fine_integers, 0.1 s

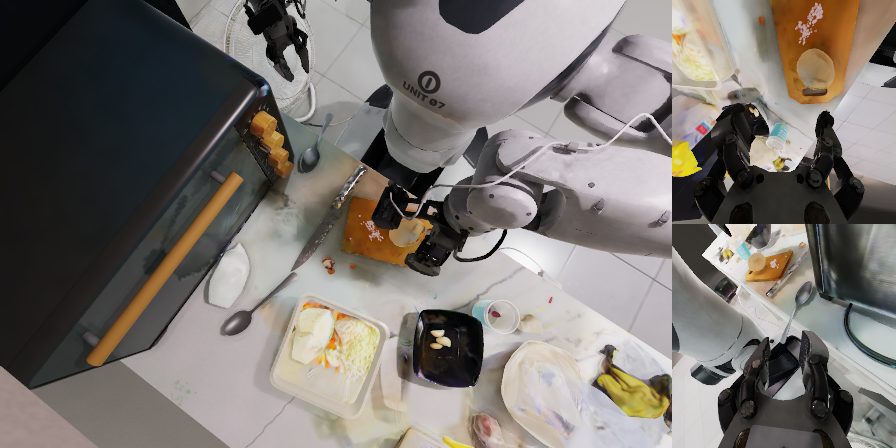R 105 -288 99, 50 79 -36, 69 -61 -39, 41. L 291 150 158, 25 -2 -97, -96 -16 -24, 90. Camera 448 53 771, -15 -10 -98, -56 83 0
10500,-28811,9927,-20277,-5966,-10854,4069,29122,14997,15761,-22675,19286,-3059,8975

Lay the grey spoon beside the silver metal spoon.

9492,-26387,7429,-21529,-5389,-13020,4035,29132,14999,15769,-22669,19298,-3047,8952
